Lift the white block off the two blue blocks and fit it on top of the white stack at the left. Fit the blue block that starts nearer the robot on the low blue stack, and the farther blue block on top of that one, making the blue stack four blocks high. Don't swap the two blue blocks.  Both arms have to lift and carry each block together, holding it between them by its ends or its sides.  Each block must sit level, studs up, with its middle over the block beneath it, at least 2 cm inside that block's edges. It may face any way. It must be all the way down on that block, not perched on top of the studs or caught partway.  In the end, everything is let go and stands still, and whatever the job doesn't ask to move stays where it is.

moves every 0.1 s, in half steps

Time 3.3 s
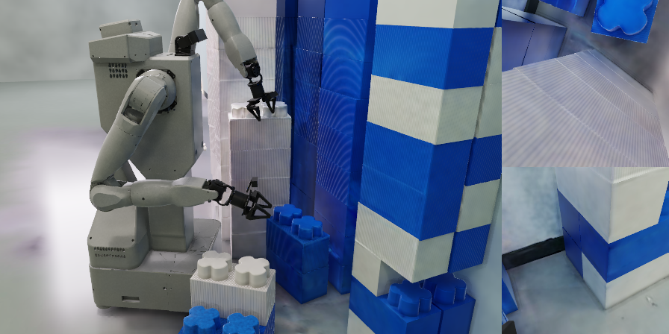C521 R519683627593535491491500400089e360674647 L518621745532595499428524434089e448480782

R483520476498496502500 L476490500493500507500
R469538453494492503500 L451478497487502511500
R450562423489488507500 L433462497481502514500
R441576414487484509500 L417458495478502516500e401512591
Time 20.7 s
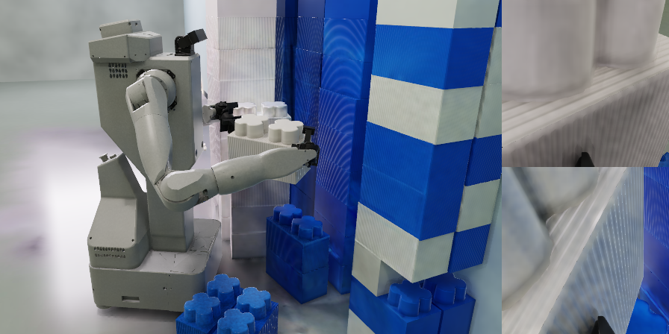C521 R548634646502534594599515493000e444641570 L488627692539526412408502460000e422648833

R480476520508490501500 L515506505
R480478520510490501500 L515506505
R478480520510490501500 L515506505
R478478520508490501500 L515506505
R480478520508490501500 L515506505
R480478520510490501500 L513506505
R480478520510490501500 L513506505
R480478520508490501500 L515506505
R480478520508490501500 L515506505
R486460538510488501500 L518490518500494496500
R491444553510488501500 L522474534499492494500
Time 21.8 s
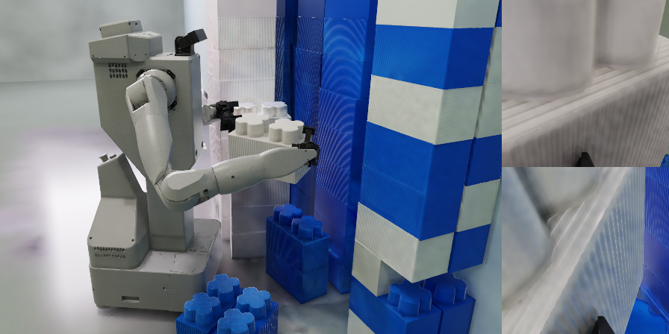C521 R548633647501534594599515493000e446641571 L489625694540525412409502459000e421647834

R500420576512486501500 L523456550497488492500
R503404590512484499500 L524452560497488492500
R506394598512482497500 L523448566497488492500
R507390602512482497500 L519450566497490492500
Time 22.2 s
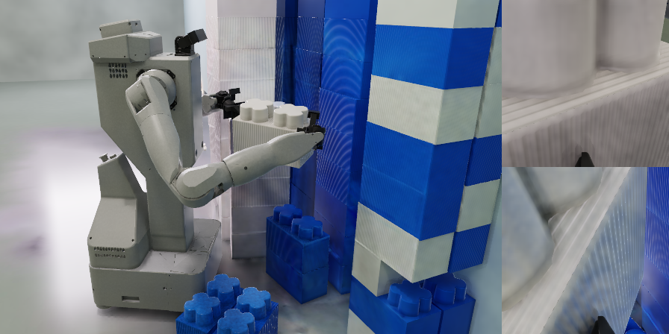C521 R553620660499533594599515496000e457640577 L493612705547520414412506453000e417637841

R503390602514482499500 L517446571497490494500e447442536
R499392603514482499500 L518440577495492494500e434462521
R493394605512480499500 L517432585495490492500e422486504
R489394606512480501500 L518426593495488492500e416506487
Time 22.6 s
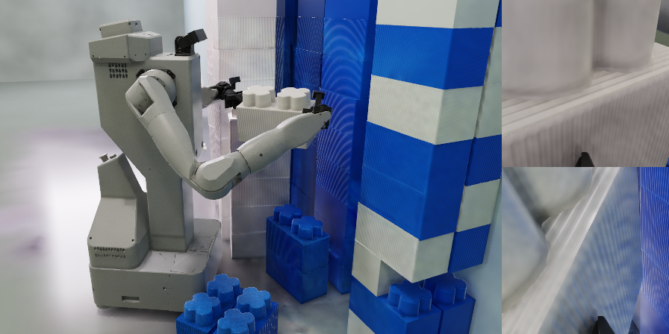C521 R559605676496530595599513500000e471636587 L495601716551515415414509450000e408632844

R485392608512480501500 L514424597495488494500e415524473
R481394611512478499500e572458553 L510426599495486494500e422532466
R475400611510478499500e568454553 L504430598495486494500e426534463
R471398608510478499500 L498436593495484494500e436530464
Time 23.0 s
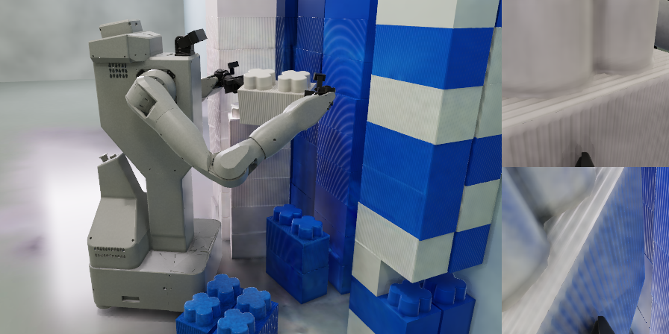C521 R560591695489528595599513508000e484630598 L495585732557510418418512444000e396637839

R469402610512480499500 L491446585496484496500
R469412612510480501500 L486456576496486498500
R468426616508480501500e553458565 L479466571498486500500
R464430616508480501500e549454563 L477468571498484498500e437506470
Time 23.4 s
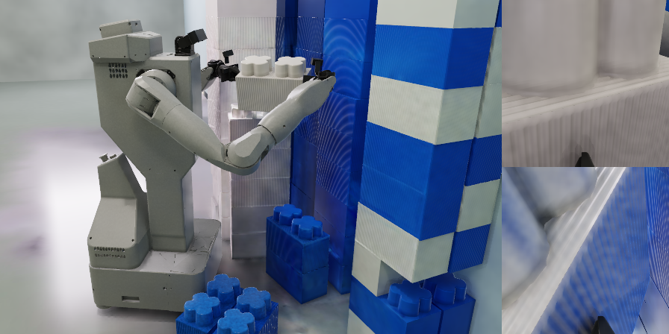C521 R558580715481526595598513516000e494624611 L491574748565506425425513436000e386643831

R460434617508480499500 L473476571498482500500e422500466
R458440617510480499500 L471488569498480502500
R456456623508480501500 L469498566498480504500
R454466623508480501500 L467500566498478502500e415510436
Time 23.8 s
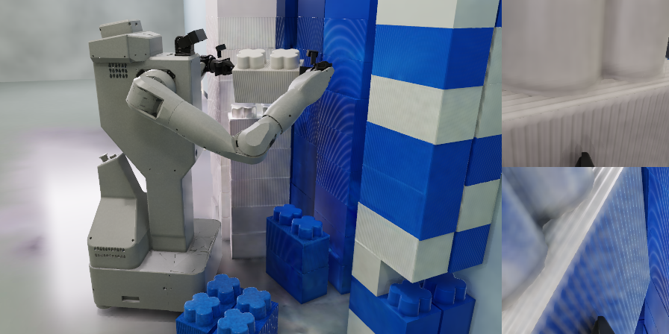C521 R555575736473524593596512525000e501620625 L484570762576505435435513425000e372646822

R452470624508480499500e526468576 L466506564498478504500e411500435
R452472622508480499500e524466574 L468512562499476506500
R452474618508482499500 L470516557497476506500
R452474618508482499500 L470518557498474504500
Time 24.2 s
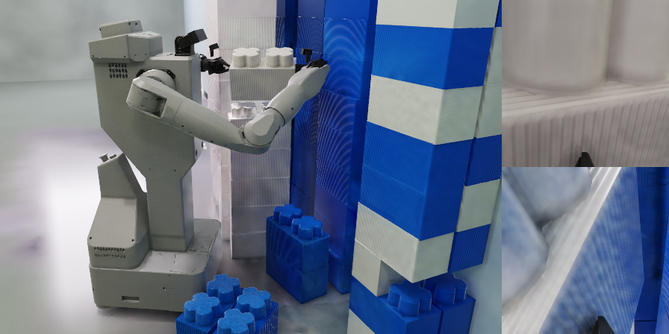C521 R550575758466523591594511532000e504616640 L477570775586505449449511415000e358647808

R453484609508484501500 L473520551499476506500e436500424
R454486603508486501500 L479520546499476506500e443494434
R460486583508488501500e507474550 L483522532499482506500
R463488568506488501500e508470535 L489520525500486504500
